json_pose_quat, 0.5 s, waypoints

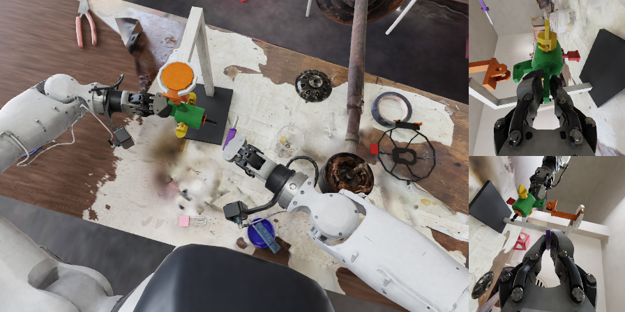R 369 58 296, 38 90 -22, -3 25 97, 6. L 463 256 191, 19 -97 -18, 0 19 -98, 9. Camera 203 4 833, 27 7 -96, 26 -97 0
{"right": {"position": [0.369, 0.058, 0.296], "rotation": [0.163, 0.108, 0.773, 0.603], "gripper": 0.006}, "left": {"position": [0.463, 0.256, 0.191], "rotation": [0.074, -0.058, 0.767, -0.635], "gripper": 0.009}}

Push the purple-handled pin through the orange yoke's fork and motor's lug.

{"right": {"position": [0.356, 0.202, 0.264], "rotation": [0.118, 0.110, 0.700, 0.695], "gripper": 0.000}, "left": {"position": [0.463, 0.256, 0.190], "rotation": [0.074, -0.059, 0.767, -0.635], "gripper": 0.000}}
